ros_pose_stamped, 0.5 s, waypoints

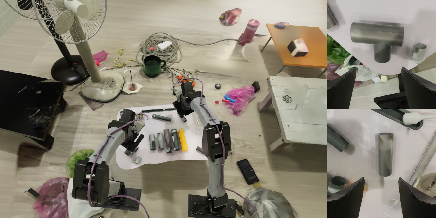R 464 -70 72, 32 19 -93, 58 -82 3, 51. L 231 222 81, 20 -2 -98, -44 -90 -7, 70. Camera -110 21 985, 55 3 -84, 9 -100 2
right_pose: {position: {x: 0.4640, y: -0.0700, z: 0.0720}, orientation: {x: -0.935, y: -0.300, z: -0.186, w: 0.043}}
right_gripper: {position: 0.0512}
left_pose: {position: {x: 0.2305, y: 0.2225, z: 0.0805}, orientation: {x: -0.969, y: 0.227, z: -0.101, w: 0.014}}
left_gripper: {position: 0.0696}

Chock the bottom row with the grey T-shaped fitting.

right_pose: {position: {x: 0.4714, y: -0.0683, z: 0.0776}, orientation: {x: -0.930, y: -0.308, z: -0.196, w: 0.050}}
right_gripper: {position: 0.0505}
left_pose: {position: {x: 0.2318, y: 0.2193, z: 0.0759}, orientation: {x: -0.967, y: 0.236, z: -0.096, w: 0.011}}
left_gripper: {position: 0.0699}
